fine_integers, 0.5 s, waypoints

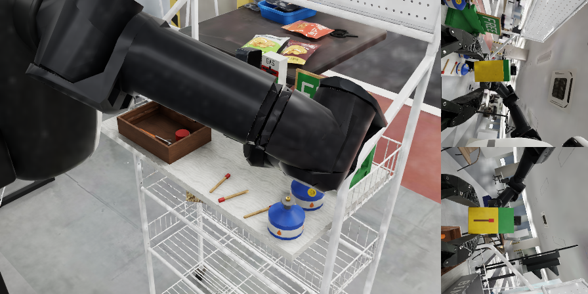R 320 6 259, -1 100 4, 97 2 -23, 52. L 316 67 271, 6 -98 21, -98 -2 22, 61. Camera -295 -693 720, 61 55 -57, 67 -75 0
32004,597,25858,-12722,-10152,-10418,5213,31575,6689,27075,11748,-8782,11725,6084

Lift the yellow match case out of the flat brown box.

32000,597,25854,-12725,-10136,-10417,1049,32279,6257,27146,11790,-8634,11727,6160
